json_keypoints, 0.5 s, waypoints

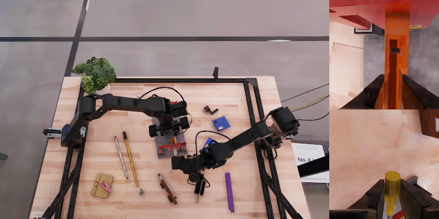R -107 -47 51, 8 56 -82, -12 83 55, 12. L 23 -17 74, -21 -27 -94, -17 96 -24, 14. Camera -303 8 1029, 43 1 -90, 1 -100 -1
{"right": {"points": [-116.5, -114.5, 149.8, -105.1, -60.5, 42.1, -109.1, -33.7, 59.9]}, "left": {"points": [48.3, 15.8, 186.7, 19.9, -0.7, 70.0, 25.8, -33.7, 78.3]}}

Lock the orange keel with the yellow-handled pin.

{"right": {"points": [-118.3, -116.6, 149.0, -101.3, -55.6, 46.5, -104.2, -39.3, 57.7]}, "left": {"points": [48.4, 15.9, 186.6, 21.4, -7.4, 71.5, 24.7, -26.5, 76.4]}}
